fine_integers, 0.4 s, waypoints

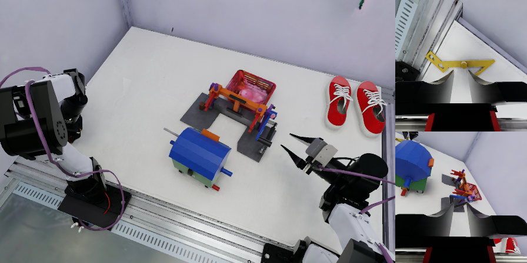R 267 -185 177, 42 91 -1, 79 -36 49, 35. L 134 484 37, -35 51 -79, 83 56 -1, 36. Camera -153 -67 800, 50 17 -85, 33 -94 1
26672,-18496,17701,-13336,-14506,-18559,3521,13412,48449,3740,-11849,-22235,-3999,3618

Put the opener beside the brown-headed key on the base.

26676,-18496,17684,-13415,-14473,-18599,3564,13468,49919,3073,-11991,-21909,-4432,3618
